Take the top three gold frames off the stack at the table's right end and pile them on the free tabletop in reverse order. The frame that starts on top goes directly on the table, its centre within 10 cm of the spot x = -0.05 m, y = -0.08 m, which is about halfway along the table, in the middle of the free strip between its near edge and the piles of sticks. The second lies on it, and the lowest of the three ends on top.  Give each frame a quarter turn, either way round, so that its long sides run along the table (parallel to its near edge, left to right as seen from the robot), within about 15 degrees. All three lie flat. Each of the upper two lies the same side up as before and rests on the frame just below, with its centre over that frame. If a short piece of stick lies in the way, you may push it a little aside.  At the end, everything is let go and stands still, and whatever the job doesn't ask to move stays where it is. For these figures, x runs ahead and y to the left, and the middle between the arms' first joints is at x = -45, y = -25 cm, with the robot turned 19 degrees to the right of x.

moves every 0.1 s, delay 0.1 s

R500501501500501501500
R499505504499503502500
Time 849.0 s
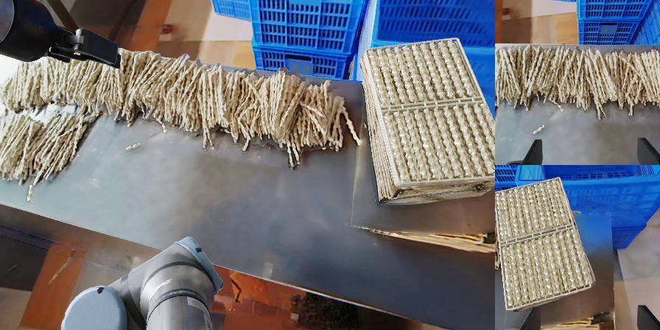C562 R605587302509588546598501480087 L427586340510588547598501478088

R497512508498507504500
R495520513497512507500
R493528517496517510500
R490536521495522512500
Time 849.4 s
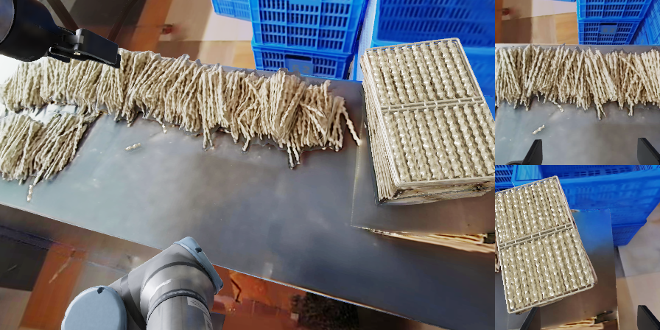C562 R604590304509589544597503475087 L427586340510588547598501478088

R488544524494527514500
R487551526493531516500
R486556526492535517500
R485561526491538517500
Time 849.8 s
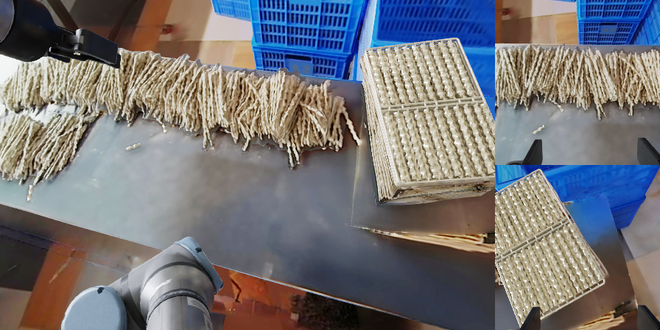C562 R602599309507592538588512455087 L427586340510588547598501478088

R484565524491540516500
R484567522490542515500
R484568519490542514500
R485568516490542513500
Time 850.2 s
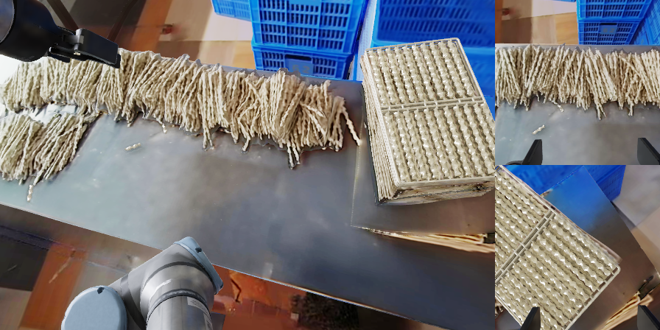C562 R598614315505596529567518428087 L427586340510588547598501478088

R485566513490541512500
R486563510490539510500
R487559507490536509500
R489553504491533507500
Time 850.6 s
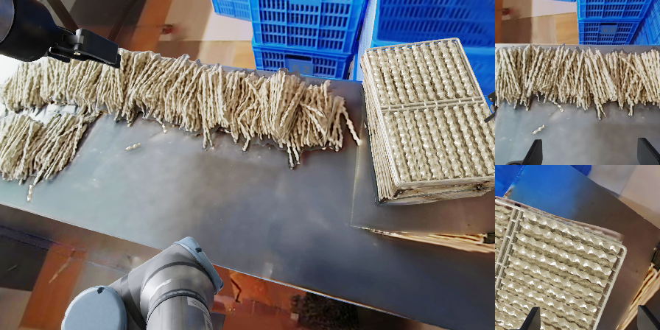C562 R594630318504598519537516408087 L427586340510588547598501478088

R490545502492528506500
R492537501494523504500
R494527500496517503500
R496517500497511502500
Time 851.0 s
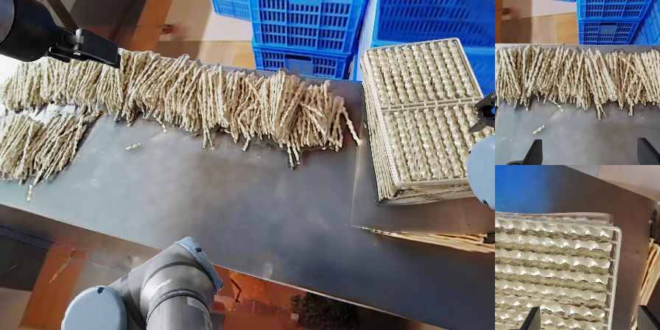C562 R592642319503599511510510401087 L427586340510588547598501478088

R498510500498506501500
R499505500499503501500
R499503500
hold
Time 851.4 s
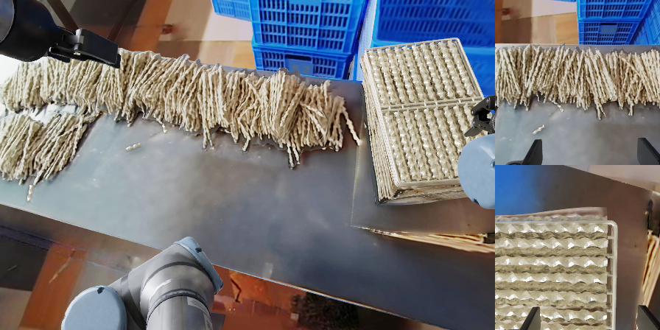C562 R591644319502600509505509401087 L427586340510588547598501478088

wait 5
L501499502
L503495506499503500500
L506490514498506500500
L510484525497510501500
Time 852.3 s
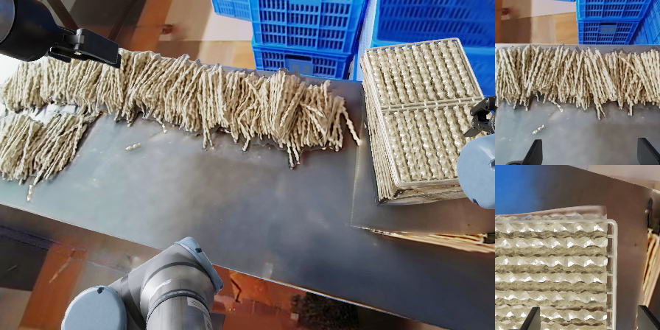C562 R591645319502600509505509401087 L427586340510588547597501477088

L516480537496514501500
L524477550495518502500
L533477562494521503500
L545480575492525503500
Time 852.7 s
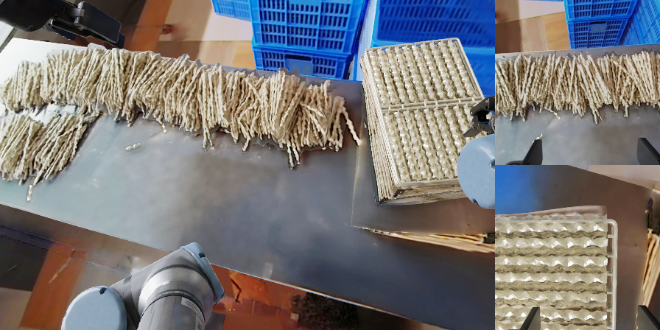C562 R591645319502600509505509401087 L431581350515590542594501465088

L558486585492528504500
L575495594491531505500
L593506599491533505500
L578509577493526504500
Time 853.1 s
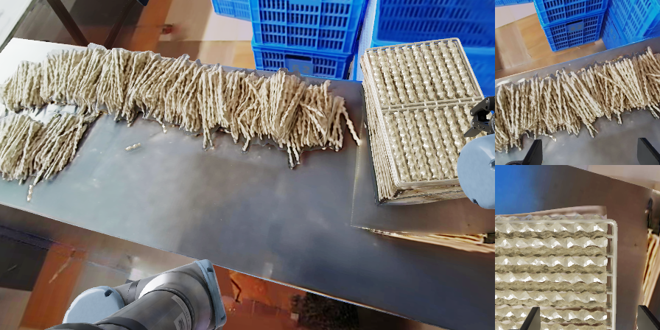C562 R591645319502600509505509401087 L443577368520592533585500447088

L593520577493527505500
L610532574493528506500
L591529558495522505500
L612541557494525506500
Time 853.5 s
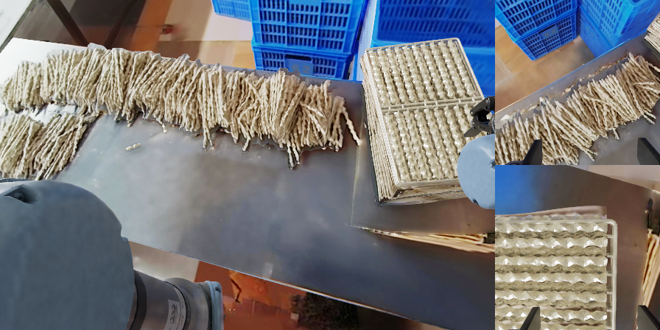C562 R591645319502600509505509401087 L464581388523595522570499429088

L630554552494527506500
L608546539495522505500
L627559533495525506500
L595546521496518505500
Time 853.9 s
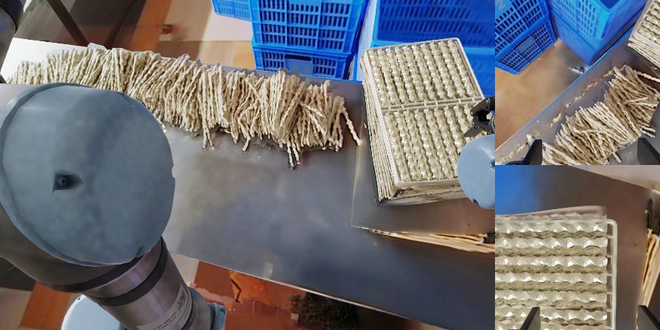C562 R591645319502600509505509401087 L494593402522597512552498415088

L615559514496521506500
L631572505496524506500
L608561501497519505500
L621571492497521505500
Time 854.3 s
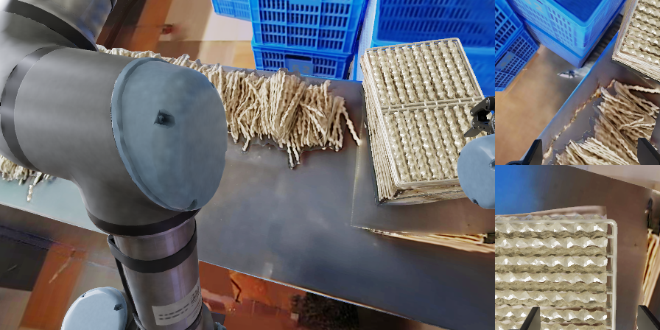C562 R591645319502600509505509401087 L518605406519598506539498408088

L588554491498516504500
L598563483498517505500
L604569475498519505500
L583557478498515504500
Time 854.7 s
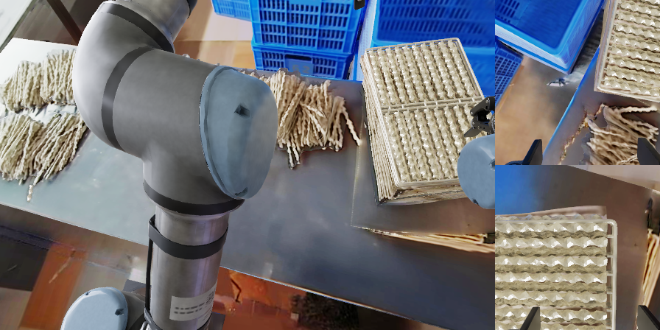C562 R591645319502600509505509401087 L543620405516599501525497403088

L585560472498515504500
L578558469498514504500
L570554469498513504500
L556544474499510503500
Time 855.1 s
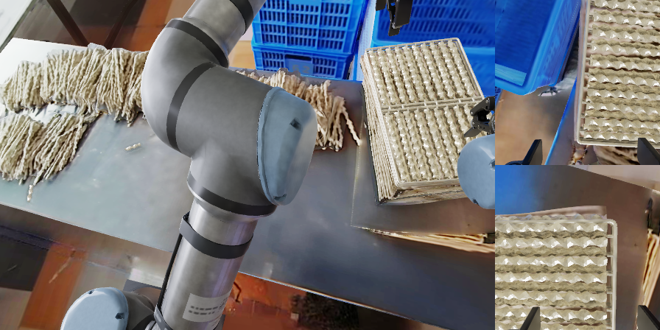C562 R591645319502600509505509401087 L566636398512599497511496401088

L537530481499507502500
L522518488500504502500
L512510494
L506505497
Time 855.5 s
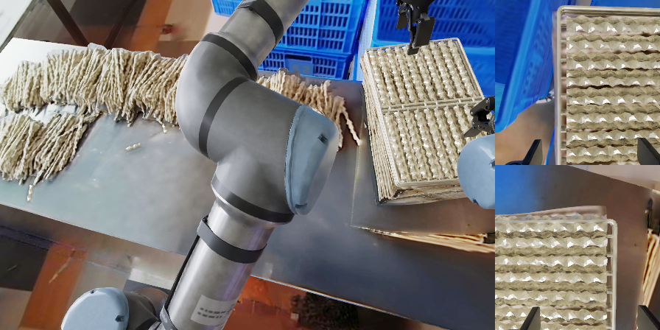C562 R591645319502600509505509401087 L574642394510599496505495400088

L503503499
L501502499
hold
hold
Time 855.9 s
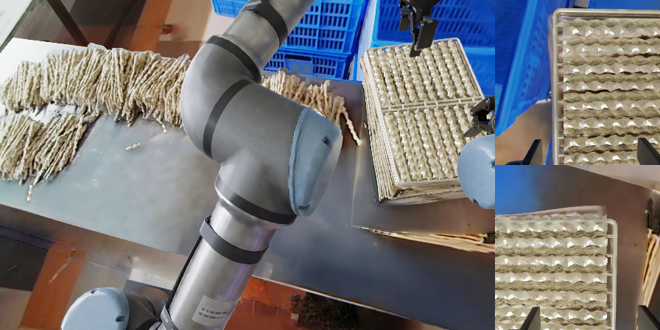C562 R591645319502600509505509401087 L575643394509599496505495400088

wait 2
R500506501 L500506500
R499512501 L500512501
R499518502 L500516501
R499522501 L500519501
R499523501 L499519501
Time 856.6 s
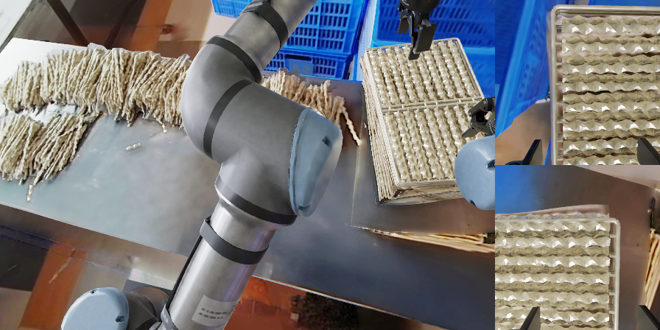C562 R591646320502600510505509401087 L575646394509599496505495400088

R499519501 L499514501
R499517500 L499511501
R499515500 L500509500
R500513502 L500507499
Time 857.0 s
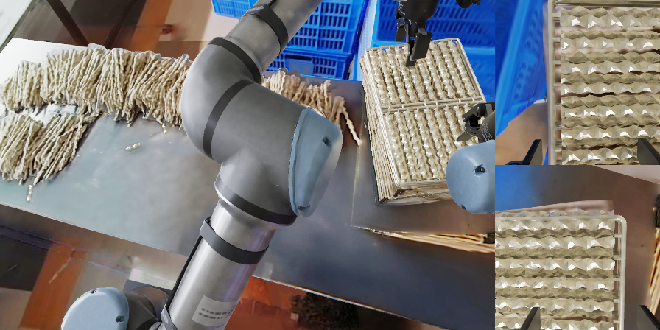C562 R591651320502600510505509401087 L575651394509599495505495400088

R500511503 L500506497
R500508505 L500503495
R500506506 L500500493
R500503507 L501500491500501499500
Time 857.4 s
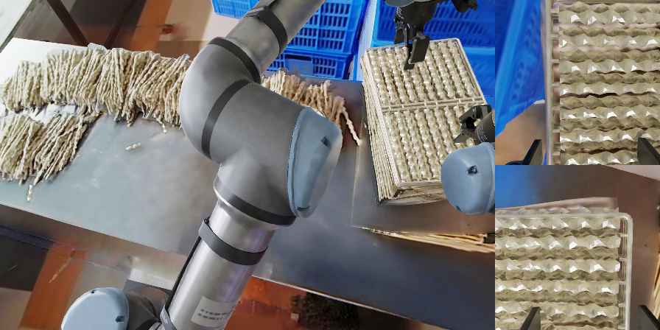C562 R590654321502600509505509401087 L575653393509599496505495400088

R500501507501500500500 L502500490
R500499507 L503501490499501500500
R500499505 L503500492
R500499504 L502499494
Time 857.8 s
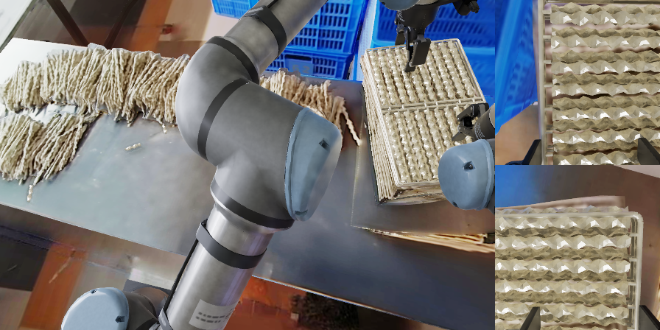C562 R590654323502600510505509401088 L576653391510599496504495400088

R500495503 L502496495
R500492503 L502493495
R500486503 L502487495
R500481503 L502483495
R500482503 L502484495
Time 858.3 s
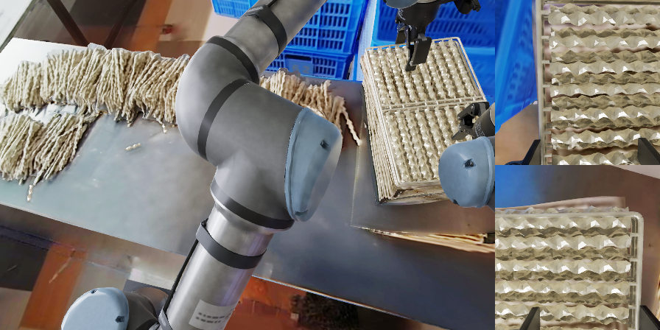C562 R590653323502600509505509401088 L575651391509599496504495400088

R500486503 L502488495
R500490503 L503492495
R500493503 L503495495
R500495503 L503496495
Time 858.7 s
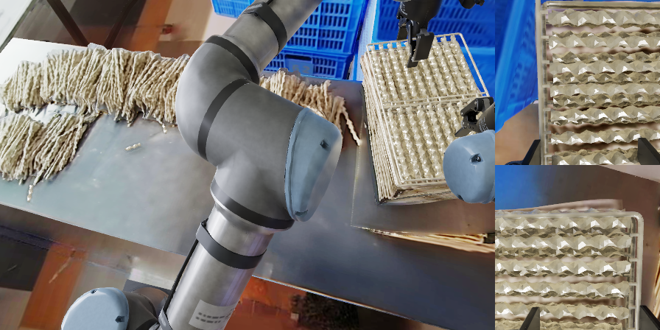C562 R590650323502600509505509401088 L575648391509599496504495400088

R500496503 L503498495
R500497503 L503499495
R500497503 L503499495
R500497503 L503499495
R500497503 L503499495
R500497502 L503499495
R500497502 L503500495
R500497502 L503500495
R500497502 L503500495
R500498503 L503500495
R500498503 L503500495
R497498502501499500500 L497500494499499499500
R494498501501497500500 L491500492
R491498500501496500500 L485500490499497499500
